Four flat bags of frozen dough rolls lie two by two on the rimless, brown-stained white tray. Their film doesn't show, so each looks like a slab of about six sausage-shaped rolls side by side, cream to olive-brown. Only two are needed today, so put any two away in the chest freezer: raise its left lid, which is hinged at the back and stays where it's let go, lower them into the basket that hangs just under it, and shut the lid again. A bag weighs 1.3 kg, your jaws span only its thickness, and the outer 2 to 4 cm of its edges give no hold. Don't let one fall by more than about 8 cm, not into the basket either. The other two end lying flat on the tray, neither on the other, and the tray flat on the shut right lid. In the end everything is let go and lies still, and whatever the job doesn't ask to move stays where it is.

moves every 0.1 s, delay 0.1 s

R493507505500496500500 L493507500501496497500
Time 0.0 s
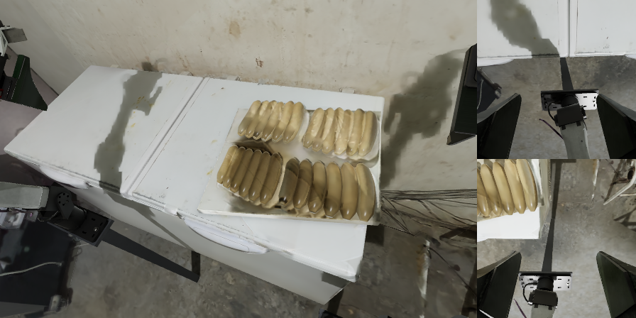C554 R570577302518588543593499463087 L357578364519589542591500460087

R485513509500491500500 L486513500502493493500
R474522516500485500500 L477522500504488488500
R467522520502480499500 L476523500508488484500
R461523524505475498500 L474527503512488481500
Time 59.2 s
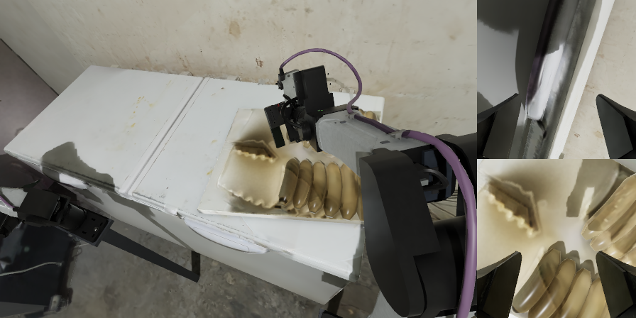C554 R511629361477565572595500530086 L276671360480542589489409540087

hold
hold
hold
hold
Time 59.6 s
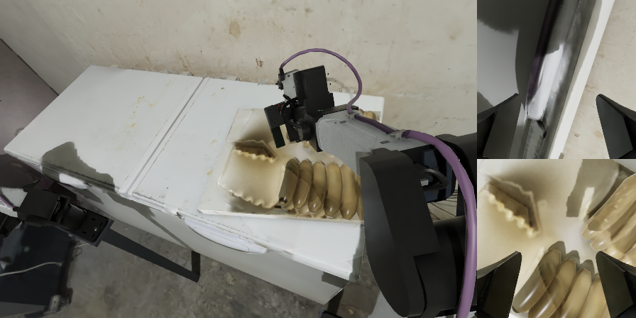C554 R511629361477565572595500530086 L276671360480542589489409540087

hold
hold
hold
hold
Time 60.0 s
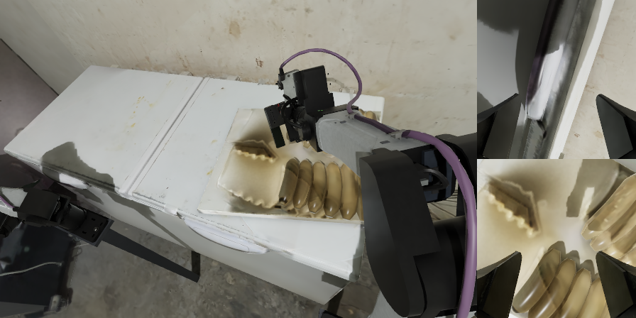C554 R511629361477565572595500530086 L276671360480542589489409540087

done
